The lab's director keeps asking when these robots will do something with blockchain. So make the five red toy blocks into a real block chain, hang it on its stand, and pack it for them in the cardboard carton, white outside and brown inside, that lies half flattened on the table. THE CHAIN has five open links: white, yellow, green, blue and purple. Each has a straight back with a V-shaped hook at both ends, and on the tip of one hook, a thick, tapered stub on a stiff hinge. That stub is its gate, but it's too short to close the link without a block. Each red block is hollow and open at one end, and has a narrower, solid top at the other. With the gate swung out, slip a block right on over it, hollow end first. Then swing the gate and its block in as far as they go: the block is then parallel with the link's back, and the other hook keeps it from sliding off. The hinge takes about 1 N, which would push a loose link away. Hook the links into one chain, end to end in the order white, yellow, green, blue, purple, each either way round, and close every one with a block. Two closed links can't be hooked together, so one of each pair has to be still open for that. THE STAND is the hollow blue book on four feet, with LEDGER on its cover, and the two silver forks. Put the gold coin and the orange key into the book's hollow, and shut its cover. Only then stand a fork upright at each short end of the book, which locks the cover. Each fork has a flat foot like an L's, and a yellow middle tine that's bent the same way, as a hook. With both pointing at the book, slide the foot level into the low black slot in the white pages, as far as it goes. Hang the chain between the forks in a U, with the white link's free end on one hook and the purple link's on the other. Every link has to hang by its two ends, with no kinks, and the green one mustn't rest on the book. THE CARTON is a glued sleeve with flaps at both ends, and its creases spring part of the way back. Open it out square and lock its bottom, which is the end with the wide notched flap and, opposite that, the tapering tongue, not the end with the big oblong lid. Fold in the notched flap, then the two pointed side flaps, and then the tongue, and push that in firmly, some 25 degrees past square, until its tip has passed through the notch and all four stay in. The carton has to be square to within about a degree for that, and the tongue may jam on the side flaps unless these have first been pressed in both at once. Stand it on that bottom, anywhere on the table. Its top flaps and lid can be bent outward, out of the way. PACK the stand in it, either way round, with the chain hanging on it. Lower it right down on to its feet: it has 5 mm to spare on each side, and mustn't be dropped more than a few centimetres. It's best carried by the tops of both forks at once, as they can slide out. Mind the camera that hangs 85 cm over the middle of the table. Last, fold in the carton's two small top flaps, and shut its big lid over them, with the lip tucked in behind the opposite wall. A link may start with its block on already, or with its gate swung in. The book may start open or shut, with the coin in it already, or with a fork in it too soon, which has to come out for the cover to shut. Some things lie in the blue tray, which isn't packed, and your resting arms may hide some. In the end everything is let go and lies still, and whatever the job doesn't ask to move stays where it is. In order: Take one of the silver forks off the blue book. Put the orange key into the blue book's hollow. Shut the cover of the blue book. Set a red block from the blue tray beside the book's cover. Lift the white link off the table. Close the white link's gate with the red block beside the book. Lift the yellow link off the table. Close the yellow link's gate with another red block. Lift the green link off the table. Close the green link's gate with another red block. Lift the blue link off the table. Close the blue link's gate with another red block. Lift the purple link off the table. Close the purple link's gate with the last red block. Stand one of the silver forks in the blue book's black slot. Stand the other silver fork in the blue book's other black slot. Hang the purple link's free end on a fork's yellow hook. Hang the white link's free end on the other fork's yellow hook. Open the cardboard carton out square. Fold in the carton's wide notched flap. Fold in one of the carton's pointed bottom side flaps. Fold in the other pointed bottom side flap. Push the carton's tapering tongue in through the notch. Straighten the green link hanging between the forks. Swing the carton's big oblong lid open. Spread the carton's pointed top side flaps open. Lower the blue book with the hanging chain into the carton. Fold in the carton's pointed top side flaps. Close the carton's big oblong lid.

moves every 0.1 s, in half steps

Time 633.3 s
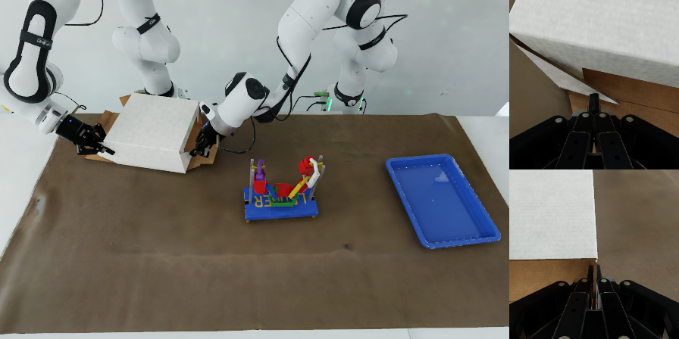C554 R387702415575564483479498402004e395584501 L450708418439579496496502600000e570604481

L454500498504508510500
L458502496504506510500
L460502496504506508500
L476486496504506508500
L490468496504506508500
L512448498504506508500
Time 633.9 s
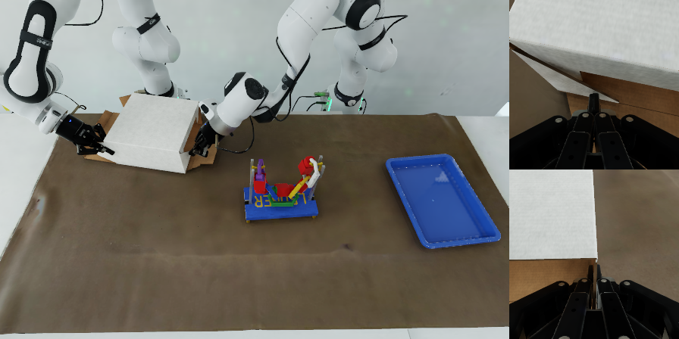C554 R387702415575564482479498402004e395584501 L450708418439579497496502600000e571604481

L534430502504506508500
L536434506504506508500
L556440518506504508500
L570450528506502506500
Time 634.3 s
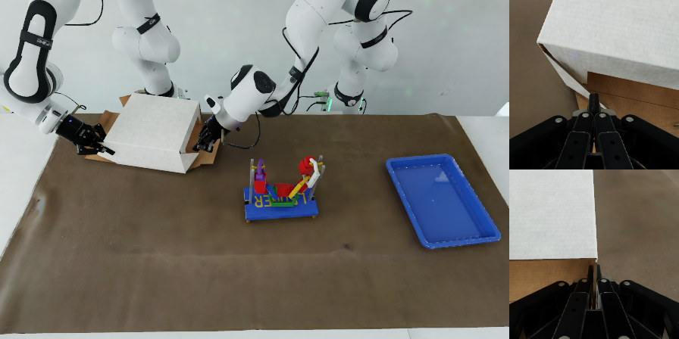C554 R387702415575564483479498402004e395584501 L455699417437578497496501600000e576599484

L568462530506502506500
L566470530514496508540
L560474530520490510540
R492502502496500486497 L548484526528482512540
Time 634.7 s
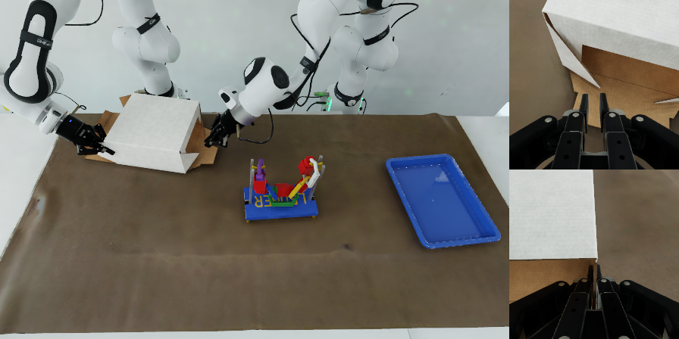C554 R387702415575564483479498402004e395585500 L466696420436577499490493599021e583594488

R482500504494500470497 L534490522532478514535
R482500502494500470497 L522494518538474516522
R478502498494502478497 L514494516540472516509
R482502492494502486497 L510494514544470516500
